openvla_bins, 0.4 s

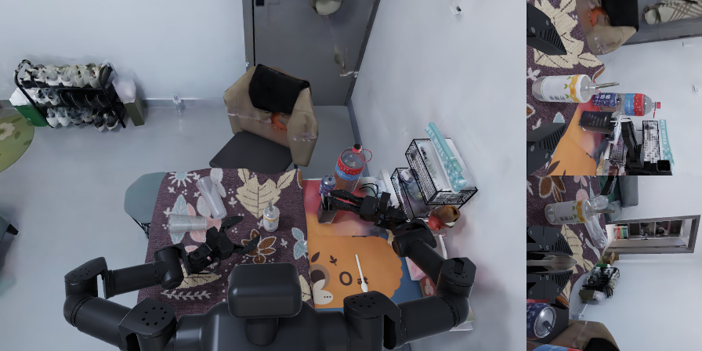R 271 83 1235, -87 -29 40, 47 -73 49, 22. L -42 193 1191, 71 -40 58, 68 62 -40, 95. Camera 1245, 1 -55 -83

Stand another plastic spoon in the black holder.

130 135 137 128 128 128 0 128 128 128 128 128 128 225
